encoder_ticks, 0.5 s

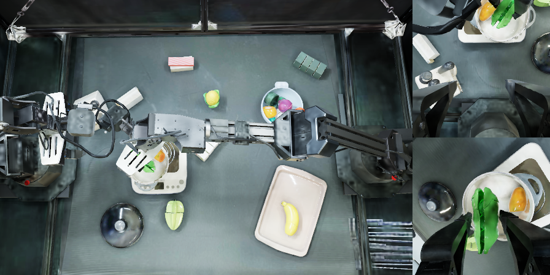R joints -3 49 -59 6 81 37, -8 163 139, -10 31 -94, 78 -57 -27, 33. L joints 10 -48 43 -2 74 10, 33 286 209, 1 -35 -94, -100 -1 -1, 61. Camera -155 -1 994, 23 0 -97, -1 -100 0
2015,2603,1374,2121,2966,2466,33,2165,1497,2536,2021,2889,2158,61

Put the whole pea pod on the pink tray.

2017,2565,1446,2131,2935,2434,0,2165,1497,2536,2021,2889,2158,61
